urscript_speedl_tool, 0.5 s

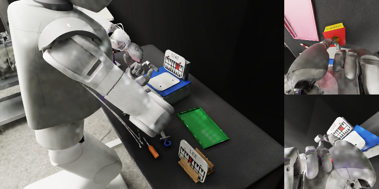R 36 592 954, 72 -43 54, 65 17 -74, 7, tips -44 -86 191, -43 -100 192, -30 -74 98, -9 -79 96, 11 -86 85. L -40 747 1144, 1 99 12, 100 -1 3, 7, tips -44 87 191, -46 103 193, -25 80 101, -5 81 94, 14 86 83. Camera 819, 0 63 77, 100 0 0

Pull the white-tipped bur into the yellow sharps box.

speedl(in_tool([-0.005, -0.023, -0.028, 0.24, 0.05, -0.06]), a=5) # right
rq_move(255) # right
set_thumb([0.000, 0.000, 0.000]) # right
set_index([0.000, 0.000, 0.000]) # right
set_middle([0.000, 0.000, 0.000]) # right
set_ring([0.000, 0.000, 0.000]) # right
set_little([0.000, 0.000, 0.000]) # right
speedl(in_tool([0.000, 0.000, 0.000, 0.01, 0.00, 0.00]), a=5) # left
rq_move(183) # left
set_thumb([-0.010, -0.017, 0.009]) # left
set_index([-0.005, 0.013, 0.005]) # left
set_middle([0.000, 0.000, 0.000]) # left
set_ring([0.000, 0.000, 0.000]) # left
set_little([0.000, 0.000, 0.000]) # left
